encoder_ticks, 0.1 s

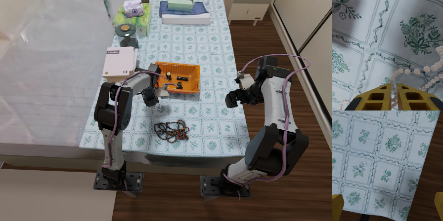R joints -14 88 83 -71 -8 -27, 315 -282 197, 27 9 -96, 25 -97 -1, 94. L joints -17 115 84 -51 -3 50, 390 125 50, 14 1 -99, -91 -40 -13, 5. Camera -138 14 843, 52 3 -85, 5 -100 0
1892,3050,2995,1241,1953,1739,94,1860,3360,3004,1466,2015,2618,5

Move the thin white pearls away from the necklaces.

1892,3050,2995,1241,1953,1739,94,1863,3393,2979,1499,2014,2621,0
